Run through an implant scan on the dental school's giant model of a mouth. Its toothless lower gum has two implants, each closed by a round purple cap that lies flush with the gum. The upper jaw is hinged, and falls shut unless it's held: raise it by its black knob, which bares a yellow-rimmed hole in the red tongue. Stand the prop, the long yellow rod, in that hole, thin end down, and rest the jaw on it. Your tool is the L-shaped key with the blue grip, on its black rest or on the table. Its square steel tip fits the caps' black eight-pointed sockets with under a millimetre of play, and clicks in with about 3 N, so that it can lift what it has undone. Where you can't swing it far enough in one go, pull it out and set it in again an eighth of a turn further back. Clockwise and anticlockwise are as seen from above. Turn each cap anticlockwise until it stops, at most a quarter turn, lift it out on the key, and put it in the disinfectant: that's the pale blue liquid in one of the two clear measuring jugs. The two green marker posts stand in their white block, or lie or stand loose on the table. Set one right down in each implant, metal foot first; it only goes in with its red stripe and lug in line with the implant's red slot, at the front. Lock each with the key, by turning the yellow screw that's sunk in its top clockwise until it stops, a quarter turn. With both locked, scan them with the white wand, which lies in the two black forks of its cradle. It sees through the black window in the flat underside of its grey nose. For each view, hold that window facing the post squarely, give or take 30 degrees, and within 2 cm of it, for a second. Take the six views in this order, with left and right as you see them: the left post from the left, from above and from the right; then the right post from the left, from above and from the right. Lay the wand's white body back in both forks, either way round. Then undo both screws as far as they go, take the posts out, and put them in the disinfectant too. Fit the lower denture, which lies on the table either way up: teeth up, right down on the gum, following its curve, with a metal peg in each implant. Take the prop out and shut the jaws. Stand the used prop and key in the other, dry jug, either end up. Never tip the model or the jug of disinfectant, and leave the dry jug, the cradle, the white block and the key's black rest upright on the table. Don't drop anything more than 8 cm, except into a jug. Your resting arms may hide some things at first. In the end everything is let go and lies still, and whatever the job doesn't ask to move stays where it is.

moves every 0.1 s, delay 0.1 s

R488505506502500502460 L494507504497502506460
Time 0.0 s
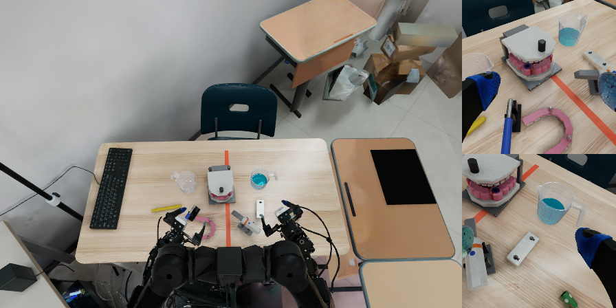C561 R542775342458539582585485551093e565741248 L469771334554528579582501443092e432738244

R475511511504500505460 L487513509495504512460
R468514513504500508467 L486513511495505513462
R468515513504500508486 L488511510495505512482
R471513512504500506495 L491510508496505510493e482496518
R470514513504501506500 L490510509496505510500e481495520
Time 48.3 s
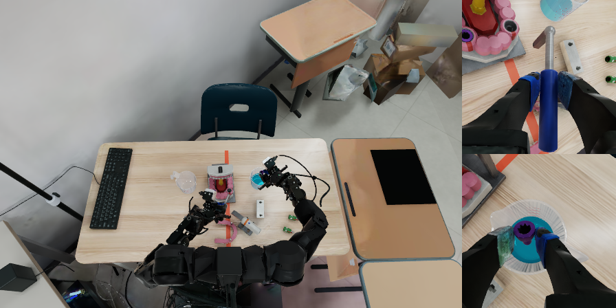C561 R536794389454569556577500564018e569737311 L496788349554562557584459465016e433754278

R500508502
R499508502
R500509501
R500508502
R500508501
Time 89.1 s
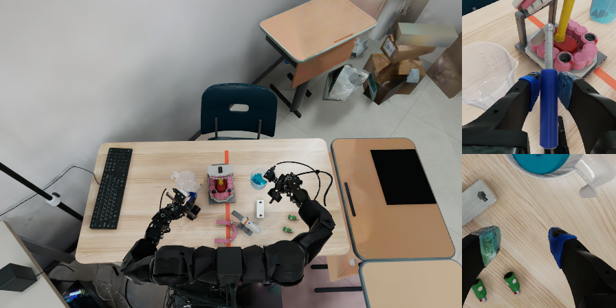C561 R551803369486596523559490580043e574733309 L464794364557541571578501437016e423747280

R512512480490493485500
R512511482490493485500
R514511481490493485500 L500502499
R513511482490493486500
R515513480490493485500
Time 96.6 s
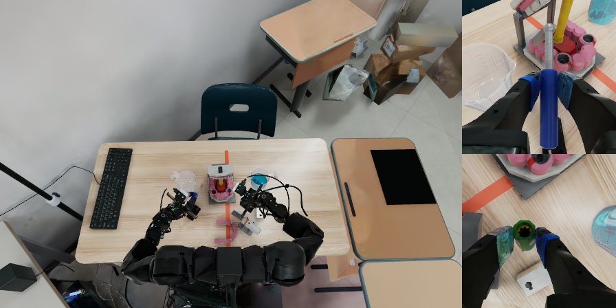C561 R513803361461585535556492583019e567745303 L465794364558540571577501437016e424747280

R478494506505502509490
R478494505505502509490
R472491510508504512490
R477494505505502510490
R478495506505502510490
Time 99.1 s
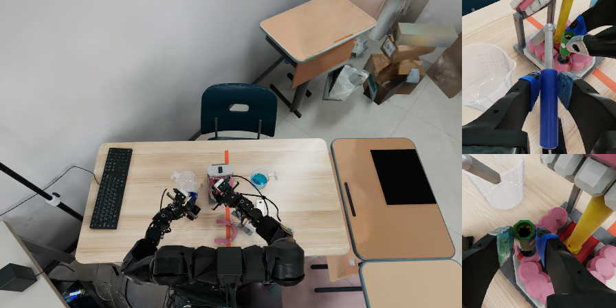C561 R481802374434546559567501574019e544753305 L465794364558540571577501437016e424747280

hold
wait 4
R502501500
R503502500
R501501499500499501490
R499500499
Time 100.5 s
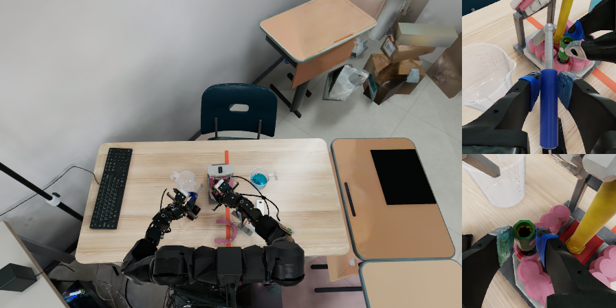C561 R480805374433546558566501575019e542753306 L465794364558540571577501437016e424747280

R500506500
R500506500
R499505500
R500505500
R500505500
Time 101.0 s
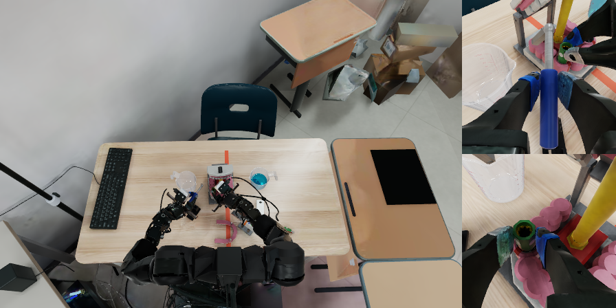C561 R481807374433546558566501575019e540753306 L465794364558540571577501437016e424747280

R500504499
hold
hold
hold
R499500500500500500516
R499500500500500500516
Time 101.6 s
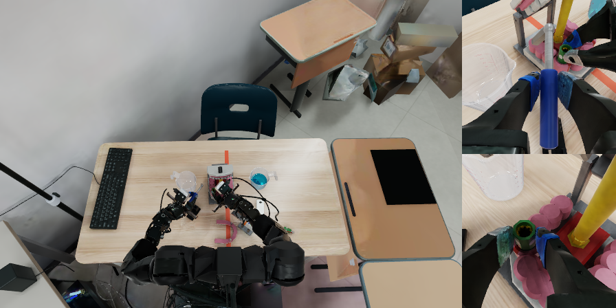C561 R481808374433546558566501575020e539753307 L465794364558540571577501437016e424747280

R500500500500500500514
hold
hold
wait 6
R509495493
R519490486499501500500
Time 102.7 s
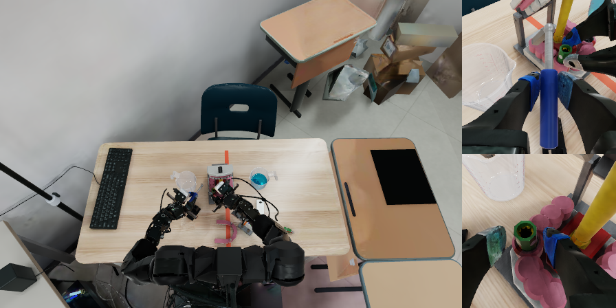C561 R481807373432545558565501576033e542753306 L465794364558540571577501437016e424747280

R524491484498501497511
R521493485496500496511
R518492490495498493507
R521494494493497490500
R525496492491497488500
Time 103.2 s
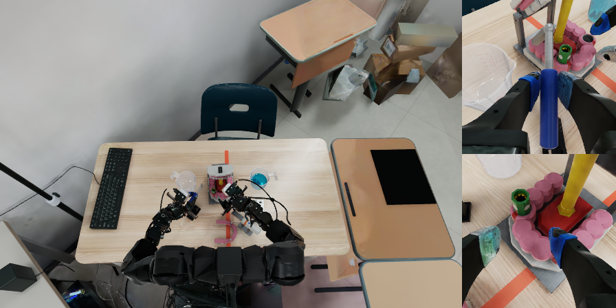C561 R493805367438558552564499577044e555752301 L465794364558540571577501437016e424747280

R529497491490497486500
R530496492490496485500
R529496491489496485500
R530498490489496485500
R530500488489496484500
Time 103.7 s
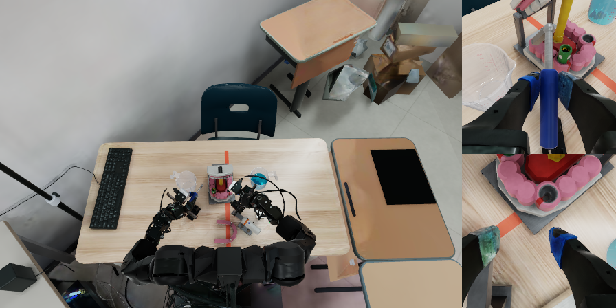C561 R508805362455582535559498581044e563748303 L465794364558540571577501437016e424747280

R531501487489496484500
R530501486489496484500
R533503485489497483500
R533504483490497484500
R533506482490497484500
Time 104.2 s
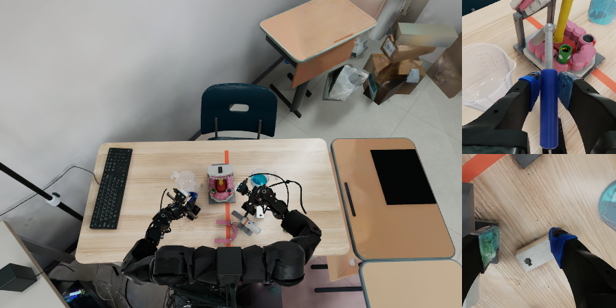C561 R524806355480597517553496585044e566744305 L465794364558540571577501437016e424747280

R533508481489497484500e502499499
R521505488493498490500e500501499
R521506487494499490500
R527509481492498487500
R523508484493498489500
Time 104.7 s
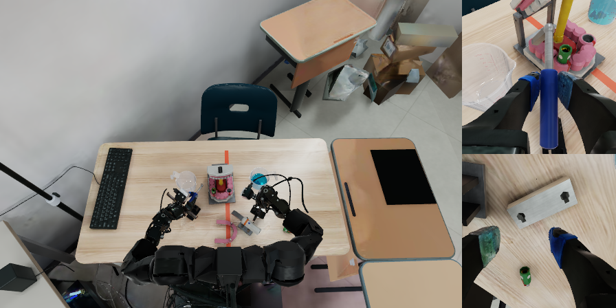C561 R536808349502600504548496588044e568743305 L465794364558540571577501437016e424747280

R524508483493499489500
R527509479492498487500
R525509481492499488500
R523509482492499489500e502495504
R521508484493498489500e502495505
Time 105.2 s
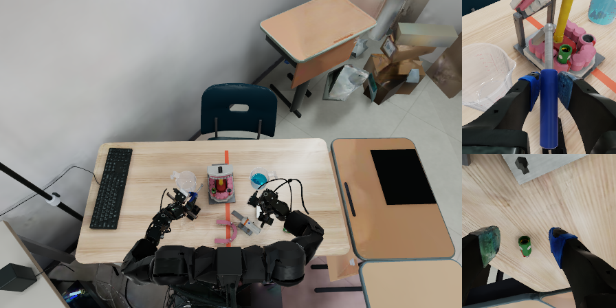C561 R547813341521597492544497590044e568743305 L465794364558540571577501437016e424747280

R521506486494498490500
R514503492496500493500
R512502493497500494500
R511503493497499495500
R509503493497499495500
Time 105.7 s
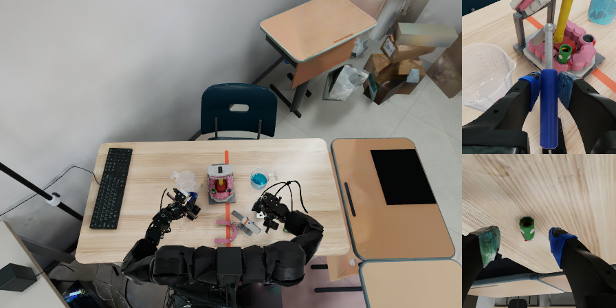C561 R555815336533593487543498590044e568742306 L465794364558540571577501437016e424747280

R509503494498500496500
R506503494498500497500
R506502494498499497500
R507503494497499496500
R506503493497500496500
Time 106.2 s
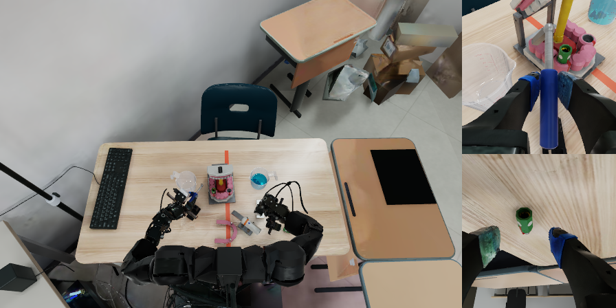C561 R558815335539591485542498591044e568742306 L465794364558540571577501437016e424747280

R503502495
R500501497
R500501498
R500501498
R500501498
R500501498
R499501498
hold
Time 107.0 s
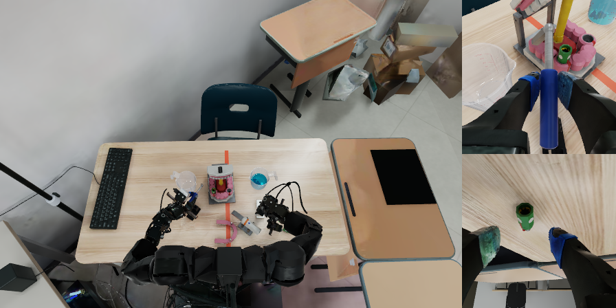C561 R559815334541590483542498591044e568742306 L465794364558540571577501437016e424747280

hold
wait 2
R503506498
R504512497
R505514496
R504512497
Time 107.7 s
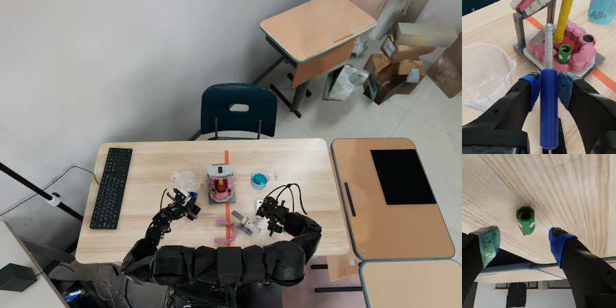C561 R561819333541589483542498591044e567743306 L465794364558540571577501437016e424747280

R504509498
R502505499
R501505500
R502506500
R503507499
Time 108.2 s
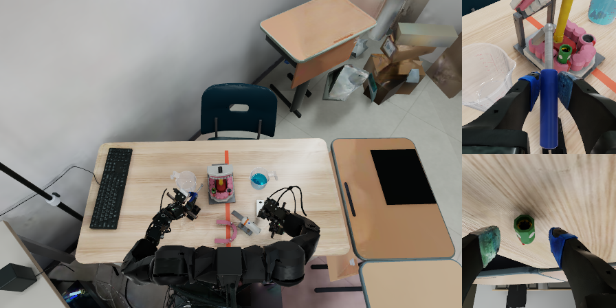C561 R562822332542589483542498591044e566744305 L465794364558540571577501437016e424747280

R503507498e498505494
R501505499e498505494
R499503499
hold
R499500501501501502460
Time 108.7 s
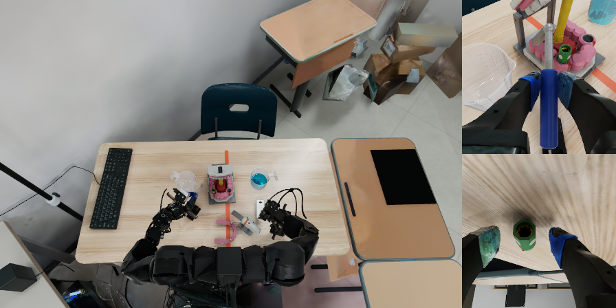C561 R564824331542589482541498591044e565746304 L465794364558540571577501437016e424747280

R499500501501501502460
R499501501501500501469
R500501501501500500482
R499500501501500501482
R500500502501501501482
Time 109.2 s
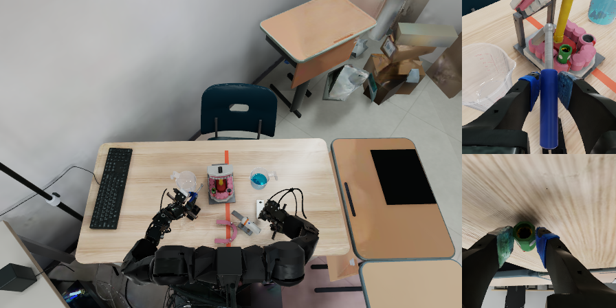C561 R563824331541589482541499591019e566745304 L465794364558540571577501437016e424747280

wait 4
R500490502
R501480504502501500490
R499478505502501501490
R494482506502501503490
R491487508503501506490
R490490510505502507490
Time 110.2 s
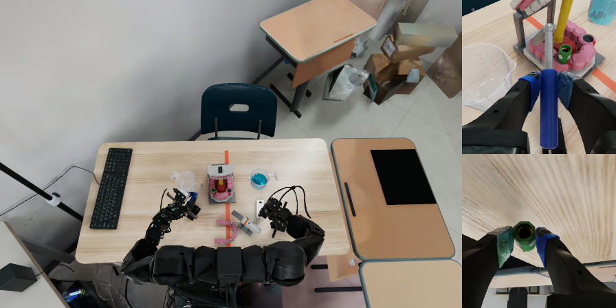C561 R562818332538591484543498590019e570743303 L465794364558540571577501437016e424747280

R483490514507502510490
R477489517509502513490
R473488519510503515490e508491502
R474489518509503515490e507492502
R474488520510503515490
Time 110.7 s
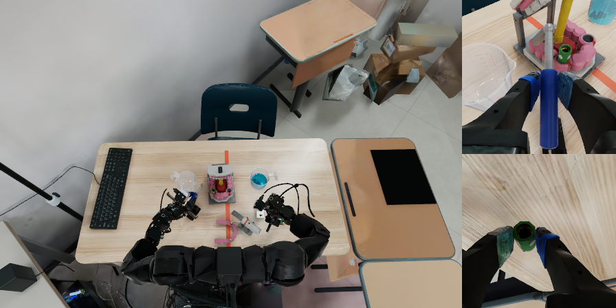C561 R549813341513599498548495588019e573741302 L465794364558540571577501437016e424747280

R473488519510503516490
R474487520510503516490
R474488518509503515490
R473488518509503515490
R470488518509503516490
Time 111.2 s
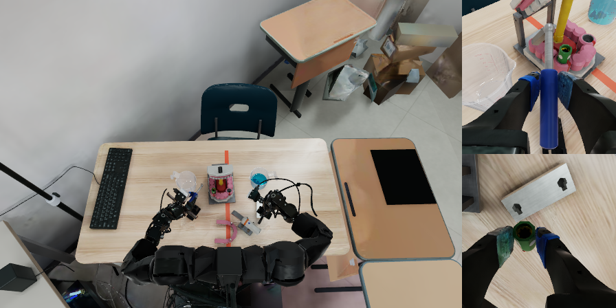C561 R537808350488598514553494584019e574740302 L465794364558540571577501437016e424747280

R481493510505502510490
R482494510505502510490
R478492515508502513490
R472489519510503516490
R473489519509503515490
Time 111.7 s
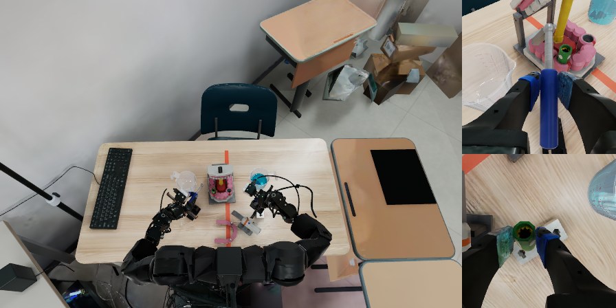C561 R523802359463588531558496581019e572742301 L465794364558540571577501437016e424747280

R473490518509503515490
R473489519510503515490
R473490518509503515490
R473490519509503516490
R475493518509503515490e482513500
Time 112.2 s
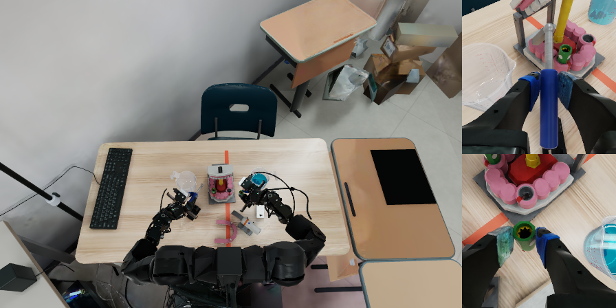C561 R509796368443567547563499578019e568746301 L465794364558540571577501437016e424747280

R480498515507503512490e482512501
R483500511504502509490
R487503509504501507490
R489505507503500506490
R491506504502500504490
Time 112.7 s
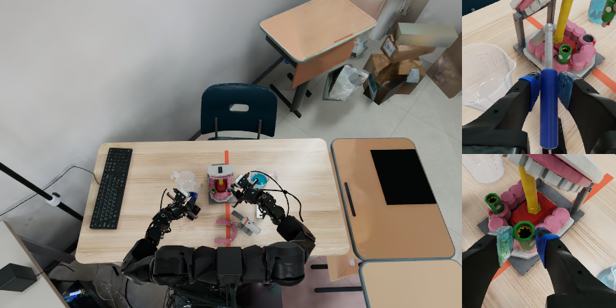C561 R501797374434551555565503576019e561750302 L465794364558540571577501437016e424747280

R493504504501500503490
R494504503
R496505503500500501490
R496506502501500501490
R496507502
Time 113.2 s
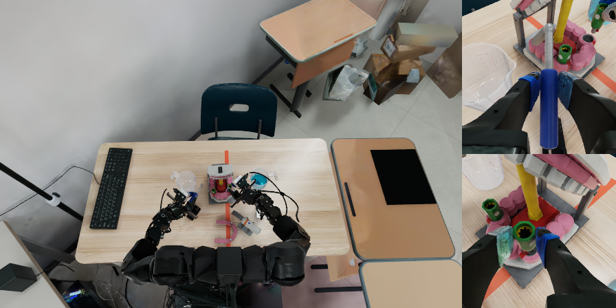C561 R499799375433547557566503575019e557751303 L465794364558540571577501437016e424747280

R497505501500500501490
R498502501
hold
R498499500
R497498500
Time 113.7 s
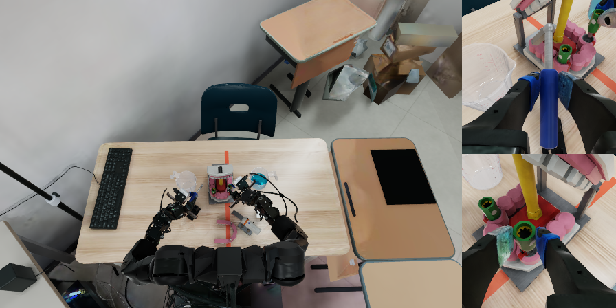C561 R499801375433547558567504575019e556751303 L465794364558540571577501437016e424747280

R498499500
hold
hold
hold
hold
R499504500
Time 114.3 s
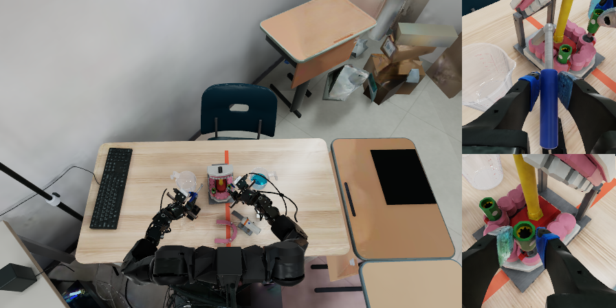C561 R498801375433547557566504575019e555751303 L465794364558540571577501437016e424747280

R499508500500499500490
R500510500
R502510500
R502507500
R501506500501499500490
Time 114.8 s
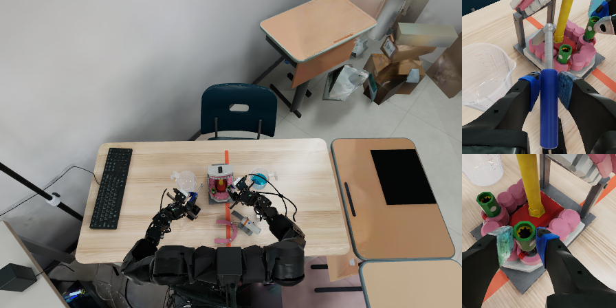C561 R498805375432547556565504576019e553751305 L465794364558540571577501437016e424747280

R501507501
R501508500
R500510498
R501511497
R502510496
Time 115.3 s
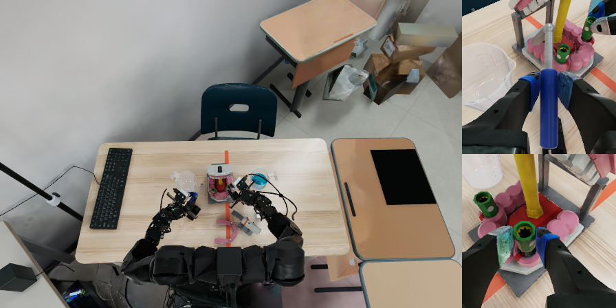C561 R498805376430543557564504576019e551751306 L465794364558540571577501437016e424747280

R502510495498500498490
R502510495497500497490
R502510495497500497490
R502510495497500497490
R502510495498500497490
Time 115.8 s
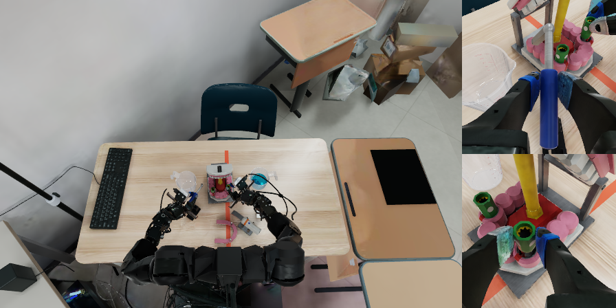C561 R497805377430543557564504576019e551751307 L465794364558540571577501437016e424747280

R502510495498500497490
R503510495498500497490
R504504496497500497490
R506499496497501497490
R505495496498502498490
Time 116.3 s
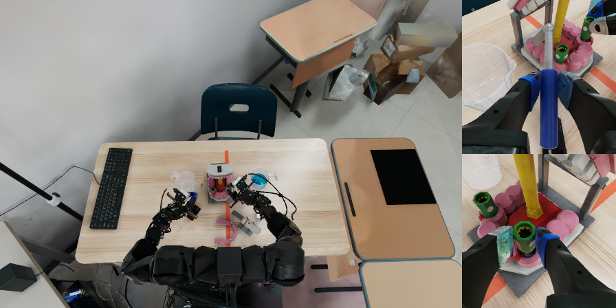C561 R498805376431546556565504576019e552751306 L465794364558540571577501437016e424747280

R505492498
R503491497
R504490499500502499490
R503494500
R502498500
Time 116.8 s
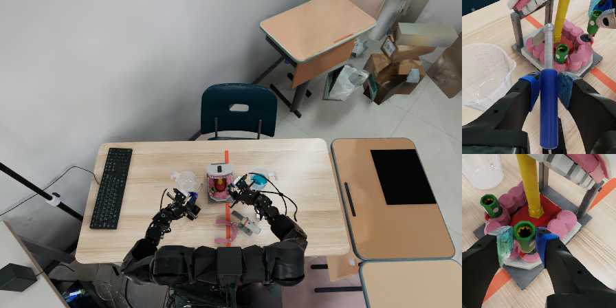C561 R498801375432547557565503576019e555751304 L465794364558540571577501437016e424747280

R504501500
R504501500
R504501500
R504501500
R503501500
hold
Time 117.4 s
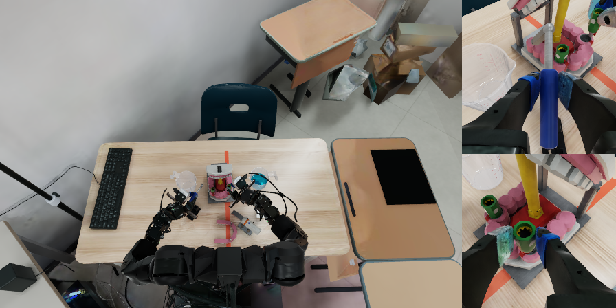C561 R498801375433547557566503575019e555751303 L465794364558540571577501437016e424747280

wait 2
R499502501502499501490
R496504502503499502490
R496506501503499501490
R493504500504498502490
R494504502505498502490
